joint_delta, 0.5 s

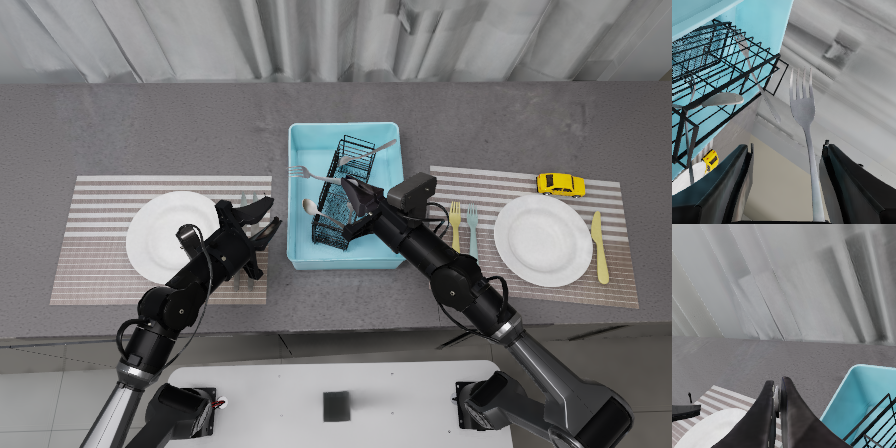R joints 40 71 -66 36 5 -13, 326 -18 293, 75 65 -11, 57 -73 -37, 2. L joints -20 58 -55 -37 24 -80, 305 112 232, 77 -56 -31, 50 23 83, 37. Camera -4 24 958, 37 -3 -93, -3 -100 2

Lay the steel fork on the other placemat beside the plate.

R719579546790123061498 L501489508466497509499
